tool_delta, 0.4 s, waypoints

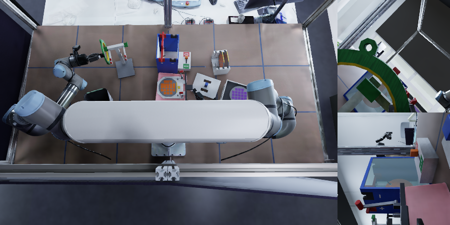R 181 1495 493, -56 0 83, 0 100 0, 36. L -477 1320 698, 97 1 23, 16 -71 -69, 22. Camera 1607, -1 98 21, 100 1 0

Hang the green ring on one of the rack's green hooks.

R500500500500500500499 L499500519500500500478
